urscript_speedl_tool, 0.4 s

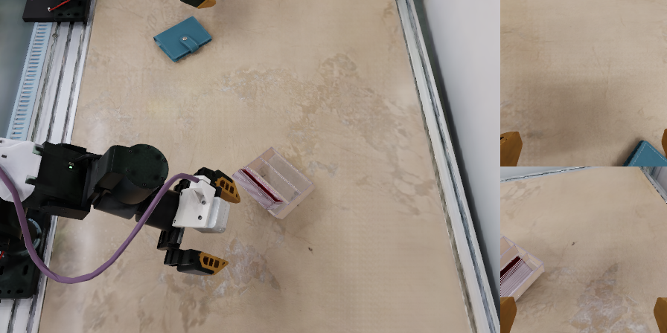R -31 630 206, 83 54 -12, -18 6 -98, 91. L -73 667 761, 70 71 -13, -10 -8 -99, 93. Camera 753, 1 90 44, 100 -1 0

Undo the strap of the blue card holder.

speedl(in_tool([-0.031, -0.075, -0.047, 0.42, -0.18, -0.49]), a=5) # right
rq_move(38) # right
speedl(in_tool([-0.056, 0.071, -0.027, 0.25, -0.51, -0.43]), a=5) # left
rq_move(0) # left
